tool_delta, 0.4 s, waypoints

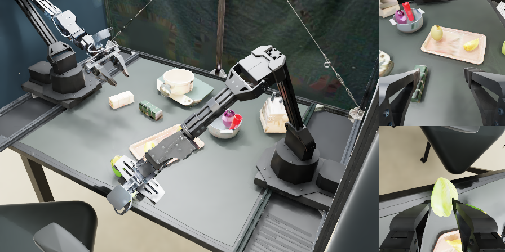R -170 764 659, -42 87 26, -75 -50 44, 31. L -239 629 1061, 70 53 -48, -58 3 -82, 55. Camera 803, 0 62 78, 100 0 0

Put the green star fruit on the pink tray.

R502522462500501499469 L500500500500500500500
